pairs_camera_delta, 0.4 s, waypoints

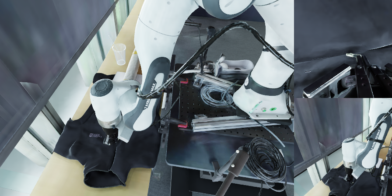R -144 187 795, -3 64 77, -33 72 -61, 6. Camera 787, 0 -65 -76

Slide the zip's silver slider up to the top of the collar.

position x=-13 y=+68 z=-62 rotation rx=-0.1 ry=+1.8 rz=-0.2 grip=-6
